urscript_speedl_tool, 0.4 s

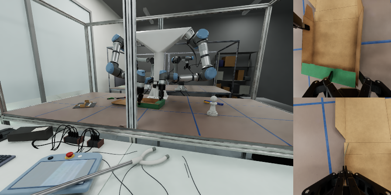R -72 302 1194, -7 99 10, 39 -7 92, 4. L 154 297 1305, -7 97 -21, 31 22 92, 88. Camera 341, 0 20 98, 100 0 0

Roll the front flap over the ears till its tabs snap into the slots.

speedl(in_tool([0.000, 0.000, 0.000, 0.00, 0.00, 0.00]), a=5) # right
rq_move(255) # right
speedl(in_tool([0.003, 0.001, 0.005, -0.11, 0.02, 0.05]), a=5) # left
rq_move(0) # left
